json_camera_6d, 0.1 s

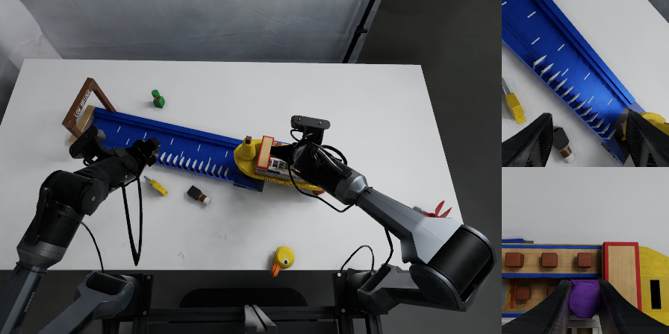R 133 -33 772, 9 -12 99, 98 20 -7, 20. L -233 -23 664, 15 -28 95, 78 -56 -29, 53. Camera 851, 2 -38 -92
{"right": {"position": [0.133, -0.033, 0.772], "rotation": [0.191, -0.972, -0.134, 0.977, 0.202, -0.069], "gripper": 0.020}, "left": {"position": [-0.233, -0.023, 0.664], "rotation": [-0.613, -0.779, -0.130, 0.775, -0.562, -0.289], "gripper": 0.053}}

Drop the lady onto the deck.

{"right": {"position": [0.134, -0.031, 0.777], "rotation": [0.193, -0.972, -0.132, 0.976, 0.204, -0.071], "gripper": 0.000}, "left": {"position": [-0.233, -0.022, 0.664], "rotation": [-0.613, -0.780, -0.130, 0.775, -0.562, -0.288], "gripper": 0.053}}
